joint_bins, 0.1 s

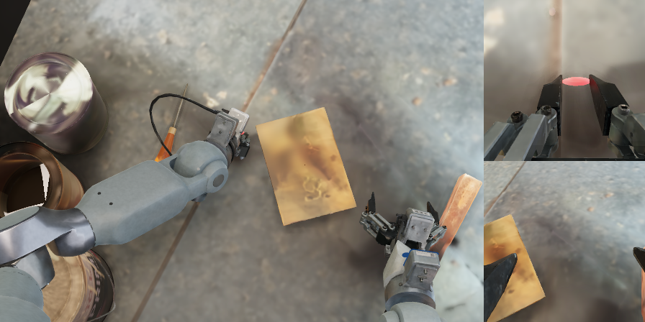R joints -90 69 23 115 21 -28 7, 427 -208 238, 81 12 -57, 14 -99 -1, 101. L joints 42 -67 25 -65 -59 23 -27, 521 134 11, 54 -8 -84, -13 -99 0, 24. Camera 136 3 1329, 24 8 -97, 31 -95 0

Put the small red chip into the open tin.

128 128 128 128 128 128 128 255 128 128 128 128 128 128 128 48
